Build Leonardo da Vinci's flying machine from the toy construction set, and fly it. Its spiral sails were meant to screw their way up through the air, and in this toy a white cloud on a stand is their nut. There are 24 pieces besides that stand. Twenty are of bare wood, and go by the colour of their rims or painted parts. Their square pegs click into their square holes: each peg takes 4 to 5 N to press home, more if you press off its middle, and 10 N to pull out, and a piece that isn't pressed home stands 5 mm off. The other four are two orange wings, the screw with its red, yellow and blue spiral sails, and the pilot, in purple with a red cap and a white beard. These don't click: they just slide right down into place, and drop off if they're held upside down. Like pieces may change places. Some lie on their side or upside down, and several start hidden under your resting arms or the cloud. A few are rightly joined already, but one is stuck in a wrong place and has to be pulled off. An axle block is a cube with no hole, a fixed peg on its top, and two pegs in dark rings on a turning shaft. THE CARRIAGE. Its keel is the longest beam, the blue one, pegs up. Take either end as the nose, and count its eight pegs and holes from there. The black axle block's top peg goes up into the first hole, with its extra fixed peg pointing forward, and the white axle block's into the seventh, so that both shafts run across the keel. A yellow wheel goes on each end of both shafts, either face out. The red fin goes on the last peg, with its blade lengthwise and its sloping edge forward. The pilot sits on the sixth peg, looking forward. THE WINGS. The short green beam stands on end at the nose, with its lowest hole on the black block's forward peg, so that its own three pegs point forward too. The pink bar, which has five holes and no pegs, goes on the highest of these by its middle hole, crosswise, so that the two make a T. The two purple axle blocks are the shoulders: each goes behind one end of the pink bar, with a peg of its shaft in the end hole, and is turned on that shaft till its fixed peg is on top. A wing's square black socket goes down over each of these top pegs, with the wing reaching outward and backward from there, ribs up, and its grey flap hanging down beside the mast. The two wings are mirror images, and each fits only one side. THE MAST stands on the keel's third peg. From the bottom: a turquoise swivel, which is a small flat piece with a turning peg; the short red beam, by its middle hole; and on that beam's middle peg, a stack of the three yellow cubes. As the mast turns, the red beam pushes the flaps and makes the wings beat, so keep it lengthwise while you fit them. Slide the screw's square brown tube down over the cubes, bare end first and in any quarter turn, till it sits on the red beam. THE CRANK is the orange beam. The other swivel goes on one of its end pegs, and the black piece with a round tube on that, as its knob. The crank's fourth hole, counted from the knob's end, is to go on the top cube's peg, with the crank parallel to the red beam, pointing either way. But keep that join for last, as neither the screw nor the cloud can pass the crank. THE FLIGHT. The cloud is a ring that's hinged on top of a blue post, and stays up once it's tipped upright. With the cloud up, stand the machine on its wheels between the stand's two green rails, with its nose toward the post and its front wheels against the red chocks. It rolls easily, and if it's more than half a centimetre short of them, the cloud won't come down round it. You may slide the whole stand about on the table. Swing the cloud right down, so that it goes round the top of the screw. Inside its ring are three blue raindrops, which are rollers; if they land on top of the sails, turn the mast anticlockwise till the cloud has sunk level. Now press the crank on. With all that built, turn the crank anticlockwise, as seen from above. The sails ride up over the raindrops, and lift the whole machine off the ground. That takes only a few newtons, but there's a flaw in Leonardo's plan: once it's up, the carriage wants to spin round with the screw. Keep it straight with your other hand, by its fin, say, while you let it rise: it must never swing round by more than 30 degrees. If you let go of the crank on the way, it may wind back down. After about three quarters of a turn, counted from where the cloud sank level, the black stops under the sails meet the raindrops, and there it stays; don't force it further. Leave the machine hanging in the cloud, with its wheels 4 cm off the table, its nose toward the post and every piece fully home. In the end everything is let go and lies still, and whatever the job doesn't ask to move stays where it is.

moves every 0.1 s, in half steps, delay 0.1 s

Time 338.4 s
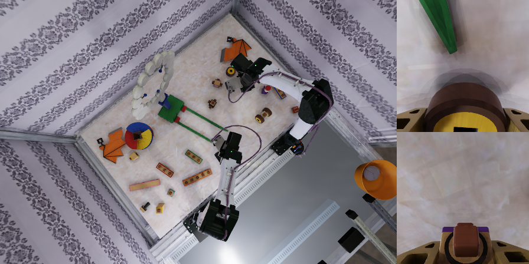C583 R556725339504599515467487593031 L533736247508600502581492557051

R556542495485488456490 L478518471488500511490
R556540487484492463490 L478516471488500511490
R554536483486496467490 L478516471488500511490
R550532484486498470490 L478516471488500511490
R548536483486500473490 L478518471488500511490
